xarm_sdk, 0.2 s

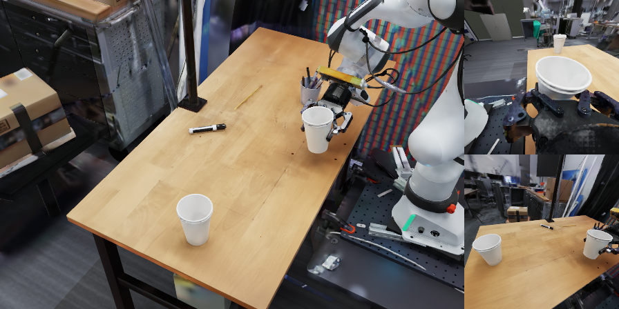R 337 36 105, 1 90 -43, 100 -3 -4, 75. Camera -50 1011 989, 42 -60 -69, -82 -57 0
arm.set_servo_cartesian([337.0, 36.0, 104.6, -174.7, -64.4, 83.4])
arm.set_gripper_position(761)

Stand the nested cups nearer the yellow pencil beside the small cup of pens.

arm.set_servo_cartesian([327.3, -38.7, 120.2, -179.9, -64.9, 86.4])
arm.set_gripper_position(767)
